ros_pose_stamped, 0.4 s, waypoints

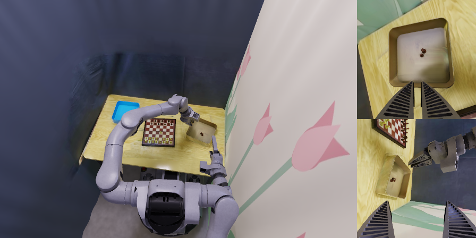R 369 -254 213, 94 2 -34, 34 2 94, 119. L 593 -138 100, 16 -28 -95, -86 44 -28, 15. Camera -187 -29 1333, 55 -1 -83, 2 -100 3
right_pose: {position: {x: 0.3689, y: -0.2542, z: 0.2134}, orientation: {x: 0.570, y: 0.587, z: 0.407, w: 0.406}}
right_gripper: {position: 0.1188}
left_pose: {position: {x: 0.5928, y: -0.1384, z: 0.1002}, orientation: {x: 0.505, y: -0.847, z: 0.164, w: 0.002}}
left_gripper: {position: 0.0150}

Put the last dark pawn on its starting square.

left_pose: {position: {x: 0.5829, y: -0.1840, z: 0.0827}, orientation: {x: 0.473, y: -0.866, z: 0.162, w: 0.005}}
left_gripper: {position: 0.0171}
